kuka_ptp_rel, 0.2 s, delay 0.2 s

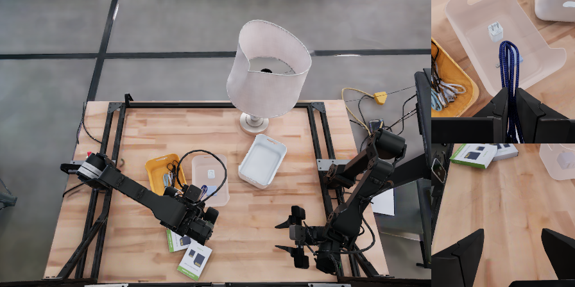R joints 61 87 45 -23 43 57, -218 -204 103, 5 77 -64, 100 -8 -2, 55. L joints -29 118 101 -73 -32 -91, -106 71 142, 47 -25 -84, -46 -89 1, 8. Camera -313 4 1036, 43 0 -90, 0 -100 0

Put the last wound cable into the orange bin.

R: GRIP(55.5)
L: PTP_REL {A1 3.84, A2 -4.51, A3 -10.06, A4 0.08, A5 2.30, A6 -11.65}
L: GRIP(0.0)
